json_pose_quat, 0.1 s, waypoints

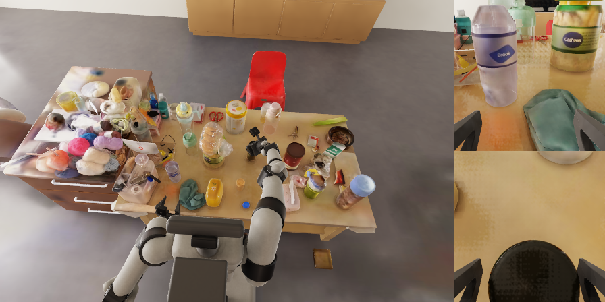R 636 -175 132, 51 40 -76, 62 -79 -1, 76. L 301 234 89, 99 -17 1, -17 -99 0, 72. Camera -165 -45 1263, 56 1 -83, 5 -100 2
{"right": {"position": [0.636, -0.175, 0.132], "rotation": [0.116, -0.887, -0.305, -0.328], "gripper": 0.076}, "left": {"position": [0.301, 0.234, 0.089], "rotation": [0.062, 0.702, -0.059, 0.707], "gripper": 0.072}}

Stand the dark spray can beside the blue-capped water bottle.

{"right": {"position": [0.636, -0.176, 0.131], "rotation": [0.115, -0.887, -0.303, -0.328], "gripper": 0.034}}
